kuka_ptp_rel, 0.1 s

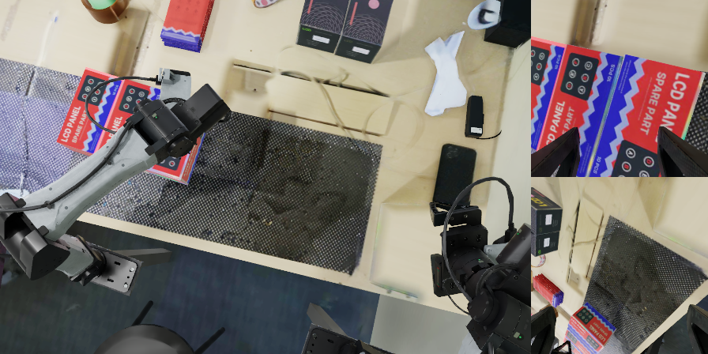R joints -11 79 97 -84 -19 53, 284 -310 306, 45 25 -86, -74 -42 -52, 98. L joints -29 101 91 -74 -33 -42, 344 225 183, 33 43 -84, 32 -89 -33, 58. Camera 171 -45 1035, 14 5 -99, 33 -94 0

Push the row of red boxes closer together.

R: GRIP(98.2)
L: PTP_REL {A1 2.35, A2 -1.27, A3 0.39, A4 -0.72, A5 1.23, A6 0.66}
L: GRIP(72.2)
